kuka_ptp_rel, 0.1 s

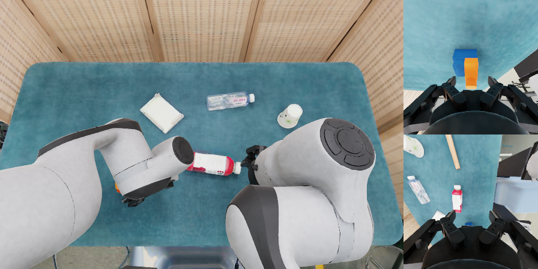R joints 12 -29 6 -152 17 125 51, 358 -100 277, 0 20 -98, -100 -2 0, 85. L joints 13 11 -29 -146 46 122 -24, 361 248 81, -16 61 -78, -97 -26 0, 85. Camera 253 2 870, 35 2 -94, 7 -100 1

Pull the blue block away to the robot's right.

L: GRIP(85.0)
